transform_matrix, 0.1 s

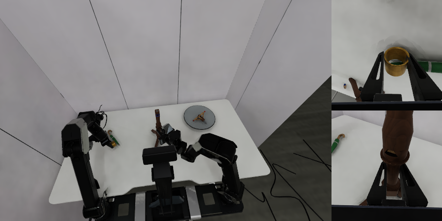R 340 1 118, 82 55 -17, 55 -83 0, 22. L 327 315 24, -15 -28 -95, 85 45 -26, 36. Camera -122 -13 809, 66 -4 -75, -10 -99 -3
right matrix: 0.146 0.554 0.819 0.340 0.095 -0.832 0.546 0.001 0.985 -0.002 -0.175 0.118; gripper: 0.022
left matrix: -0.505 0.850 -0.148 0.327 0.847 0.455 -0.276 0.315 -0.167 -0.265 -0.950 0.024; gripper: 0.036

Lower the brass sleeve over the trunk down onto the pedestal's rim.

right matrix: 0.147 0.553 0.820 0.340 0.095 -0.833 0.545 0.001 0.985 -0.002 -0.174 0.119; gripper: 0.000
left matrix: -0.455 0.883 -0.113 0.336 0.865 0.409 -0.290 0.308 -0.210 -0.230 -0.950 0.051; gripper: 0.000
